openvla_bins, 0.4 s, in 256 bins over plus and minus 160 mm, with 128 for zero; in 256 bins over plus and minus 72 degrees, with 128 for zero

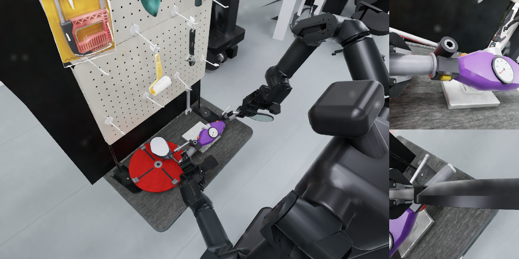R 223 -81 1181, -37 27 89, -12 93 -33, 14. L -39 129 1136, -16 -44 88, 49 74 46, 29. Camera 1069, 0 -62 -79

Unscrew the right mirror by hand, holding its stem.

124 112 130 155 109 63 24 128 128 128 128 128 128 0
